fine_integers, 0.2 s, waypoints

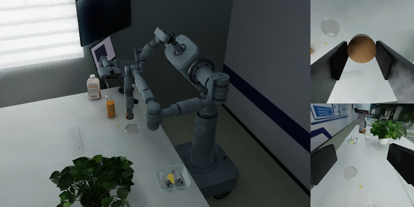R 578 -262 309, -4 97 -24, 99 7 10, 88. L 565 65 277, 0 0 -100, 17 98 0, 48. Base. Head 0 60. Camera 922 1516 1373, -28 -78 -56, -94 34 0
57826,-26249,30853,-12853,-14951,-11267,8783,56527,6488,27726,2749,31264,25,4760,0,0,0,14,10455

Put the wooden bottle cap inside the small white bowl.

60252,-30265,27315,-13686,-14111,-12062,8785,56529,6480,27722,2750,31264,25,303,1,0,4,-8,10456
